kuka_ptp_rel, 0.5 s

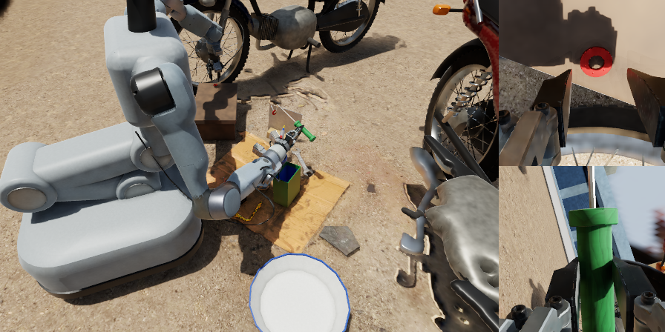R joints -50 70 -23 72 -52 -5 34, 558 31 296, 87 48 13, -1 -23 97, 22. L joints -15 -19 95 -47 -11 -20 49, 351 728 206, -2 10 -99, -100 -8 1, 37. Camera -20 -871 1109, 24 66 -71, 94 -35 0

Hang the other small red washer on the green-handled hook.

R: GRIP(0.6)
L: PTP_REL {A1 2.43, A2 -1.65, A3 0.10, A4 2.33, A5 -1.38, A6 -0.84, A7 -1.47}
L: GRIP(38.0)
